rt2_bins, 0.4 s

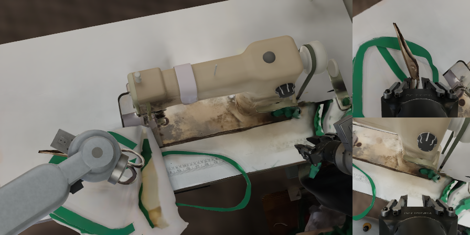R 345 -299 132, 45 14 -88, 29 -96 0, 33. L 433 198 110, 29 10 -95, 76 -63 16, 26. Camera 123 70 1162, 33 -8 -94, -23 -97 0

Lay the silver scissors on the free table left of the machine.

0 128 128 128 128 128 128 169 183 160 127 130 131 143 255
